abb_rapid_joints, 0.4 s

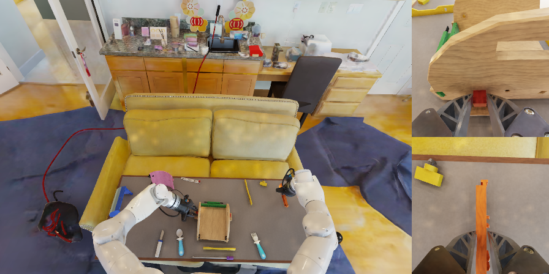R joints -4 -50 -34 -36 99 49 19, 579 -426 261, 25 2 -97, 8 -100 0, 12. L joints 27 -41 0 -72 -39 -2 -55, 439 95 248, 0 -71 -70, -100 1 0, 15. Camera -59 54 1451, 67 1 -74, 5 -100 3
T_ROB_R: MoveAbsJ [-4.2,-50.2,-34.2,-36.2,98.8,48.9,18.9], vmax, fine, tool0;
T_ROB_R: g_MoveTo 11.7;
T_ROB_L: MoveAbsJ [27.1,-40.8,-0.2,-72.4,-39.1,-2.0,-54.8], vmax, fine, tool0;
T_ROB_L: g_MoveTo 15.3;

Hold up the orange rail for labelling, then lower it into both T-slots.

T_ROB_R: MoveAbsJ [-2.1,-48.7,-34.1,-38.8,98.8,50.1,17.7], vmax, fine, tool0;
T_ROB_R: g_MoveTo 0.0;
T_ROB_L: MoveAbsJ [27.3,-41.0,0.0,-72.3,-38.7,-1.7,-54.4], vmax, fine, tool0;
T_ROB_L: g_MoveTo 0.0;
